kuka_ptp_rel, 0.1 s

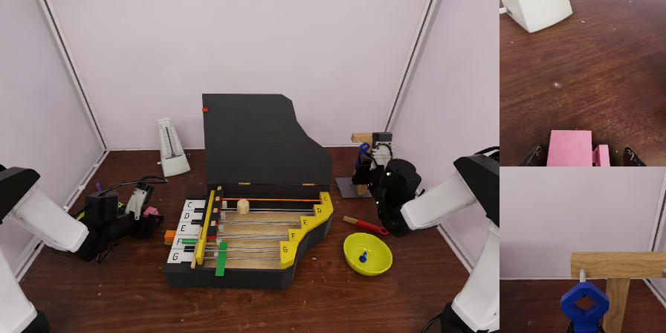R joints 12 101 33 70 11 0, 454 -343 175, 100 0 2, 0 -100 0, 14. L joints -14 102 25 46 9 5, 376 284 20, 78 -35 -52, -41 -91 1, 63. Camera -163 -8 630, 78 -1 -62, -2 -100 -1

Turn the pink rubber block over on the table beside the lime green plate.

R: PTP_REL {A1 0.00, A2 -0.04, A3 0.01, A4 -0.09, A5 0.00, A6 0.00}
R: GRIP(0.0)
L: PTP_REL {A1 -0.08, A2 0.02, A3 0.02, A4 0.00, A5 -0.07, A6 -0.02}
